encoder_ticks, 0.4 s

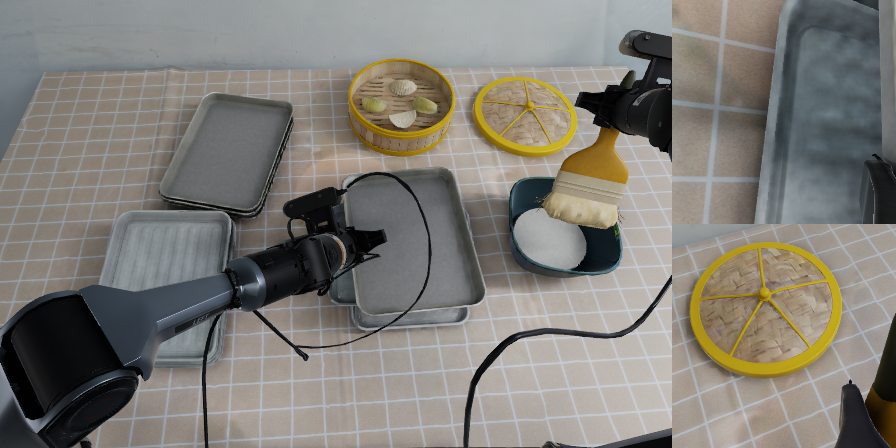R joints -12 95 -84 -8 36 12, 465 -423 243, 70 -25 -68, -33 -94 0, 29. L joints -49 108 -69 35 23 -90, 341 -34 70, 53 -30 -79, 8 -91 40, 5. Camera -3 -2 727, 50 -1 -86, -2 -100 0
1912,3128,1093,1952,2454,2179,29,1488,3273,1259,2450,2308,1020,5

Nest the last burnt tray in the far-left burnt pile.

1912,3128,1093,1952,2454,2179,0,1568,3234,1257,2301,2314,1236,0
